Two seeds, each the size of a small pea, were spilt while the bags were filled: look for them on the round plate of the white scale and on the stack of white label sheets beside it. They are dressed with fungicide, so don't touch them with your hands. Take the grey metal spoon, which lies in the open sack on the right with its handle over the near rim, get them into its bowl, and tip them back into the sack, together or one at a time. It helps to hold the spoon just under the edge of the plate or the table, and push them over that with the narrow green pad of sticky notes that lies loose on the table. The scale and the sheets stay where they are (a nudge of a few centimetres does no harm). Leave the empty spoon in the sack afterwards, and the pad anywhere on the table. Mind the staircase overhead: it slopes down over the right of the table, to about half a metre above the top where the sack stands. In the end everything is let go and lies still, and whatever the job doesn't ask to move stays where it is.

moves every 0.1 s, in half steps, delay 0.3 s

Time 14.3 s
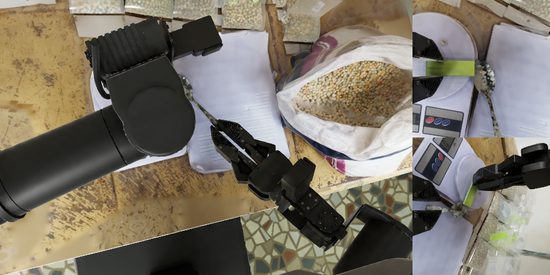C573 R549658280441545567574495567014e642594180 L515664295516599507542499409024e459607236

L463482528500530500490e456468501
L462490530502532500490e453464505
L458490534504534500490
L458494532500532500490
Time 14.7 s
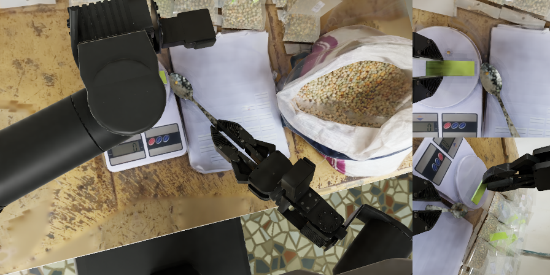C573 R549658280441545567574495568014e642594180 L511661298516599503528499404024e454605235

L458496532500530500490
L463498528502528500490e471464511
L472498519502518500490e475468511
L478500516500514502490
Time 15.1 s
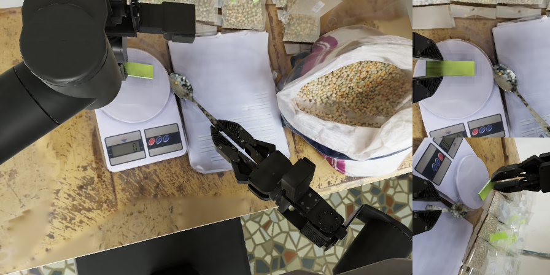C573 R549658280441545567574495568014e642594180 L503660304517599499500499400024e446598236

L485504512500516500490
L485504512500514500490
L485504508500510500490
L489502507500508500490
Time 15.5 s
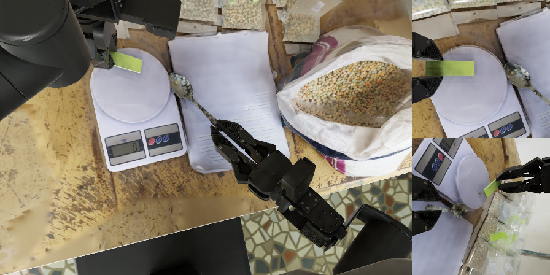C573 R549658280441545567574495568014e642594180 L498660308517599497485500401024e442593238

L489504505498508500490e491482509
L491504507498508500490e491480511
L487504509500510500490
L491504505500508500490
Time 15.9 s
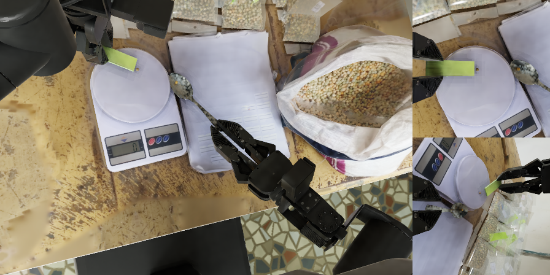C573 R549658280441545567574495568014e642594180 L496660310516599496477500403024e441591239

L494502501
hold
hold
hold
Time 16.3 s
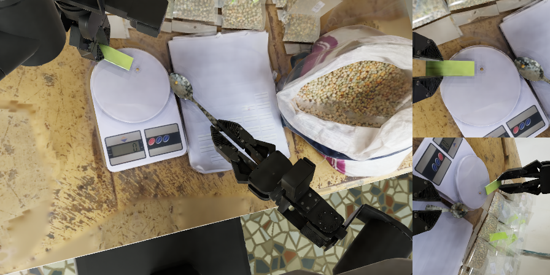C573 R549658280441545567574495568014e642594180 L495661311516599495472499404024e440589241

L505510494500496500490
L509520491500494500490
L513518487
L519512492
L523506495
L527504493
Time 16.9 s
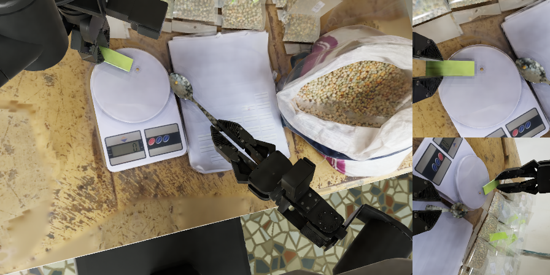C573 R549658280441545567574495568014e642594180 L495663311516599495474499403024e440590240

L529502491
L529500491
L527500491
L527500491
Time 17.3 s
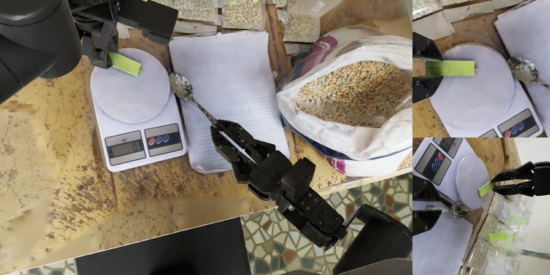C573 R549658280441545567574495568014e642594180 L499664309516599495475499403024e442591241

L527502491
L523502493
L519502494
L511500495
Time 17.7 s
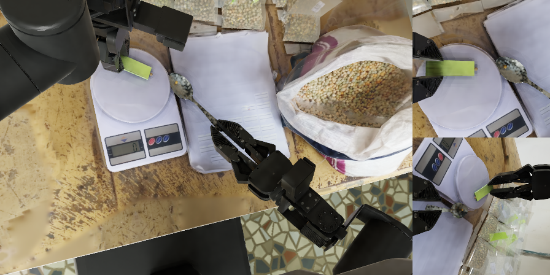C573 R549658280441545567574495568014e642594180 L504664308516599495475499403024e444593241

L511500495e497492506
L513500495e497492506
L513500495
L513500495
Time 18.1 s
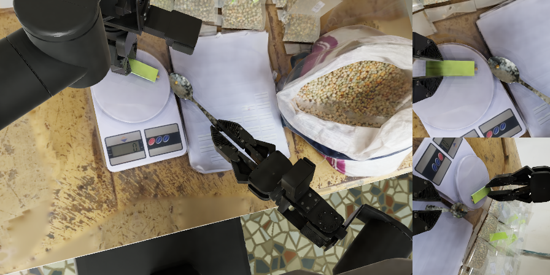C573 R549658280441545567574495568014e642594180 L507665307516599495474499403025e445593242

L513500495
L508500499
hold
hold
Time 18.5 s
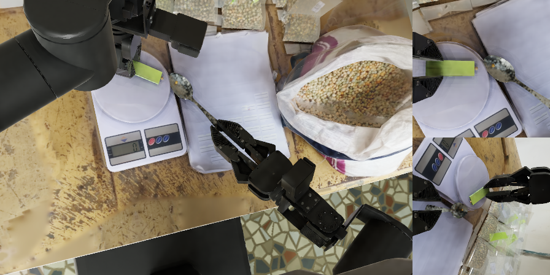C573 R549658280441545567574495568014e642594180 L509665306516599495474499403025e446593243

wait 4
L504500498
L510500497
L513500495
L513500493
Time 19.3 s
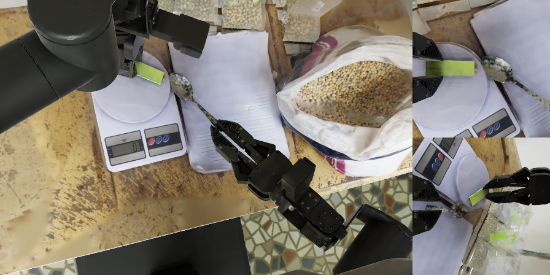C573 R549658280441545567574495568014e642594180 L510665306516599495474499403025e446593244

L513500495
L515500494
L513500493
L513500495
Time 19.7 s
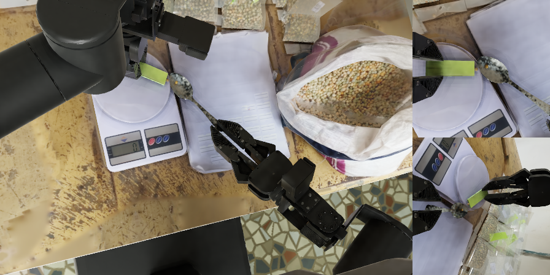C573 R549658280441545567574495568014e642594180 L512665306516599495475499403025e447593244

L506502497
hold
hold
hold
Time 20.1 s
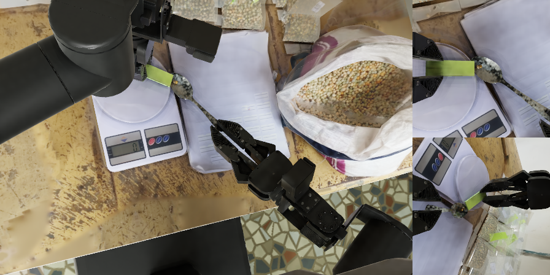C573 R549658280441545567574495568014e642594180 L515665305516599495474499403025e448594245

R510496501499498506490 L482488498500496500490
R520490504498498514490 L466476498500492500490
R536486502499500512490 L446468500500488498490
R546484499497504508490 L438466495500484496490
R540486499497504508490 L444472496500484496490
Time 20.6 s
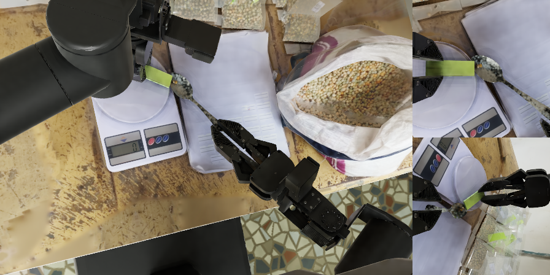C573 R550657280439542567573499568014e643593180 L513663305516599495476499403025e447594244

R547476493500508504490 L451486490499482494490
R560468485500512498490 L447496486499476490490
R552472484500512498490 L451500484501478492490
R552472484500512498490 L453502485501478492490
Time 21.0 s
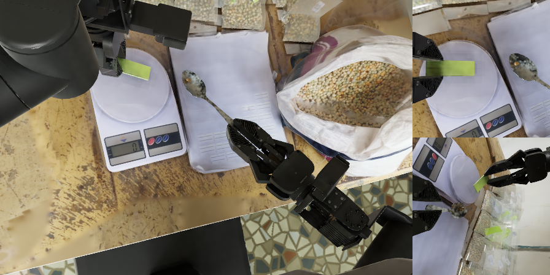C573 R557653280437538567575506566014e647587178 L501658304518598498486500401025e439590237

R558466482500514498490 L454502483499476490490
R552470482498512500490 L451504484499478492490
R554472482498512500490 L453504485501480492490
R562468483500514498490 L450504482501476490490
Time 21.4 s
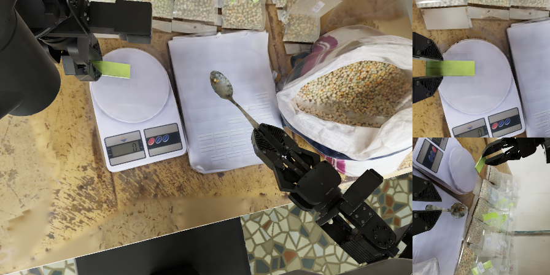C573 R568646276443538573580505560014e650576173 L491658301525597502503501400025e433589228

R556474482498514498490 L454502483499478492490
R559482480498514498490 L454510483499478492490
R567482479500516498490 L449516484501476490490
R563490481498516498490 L452516482501480492490
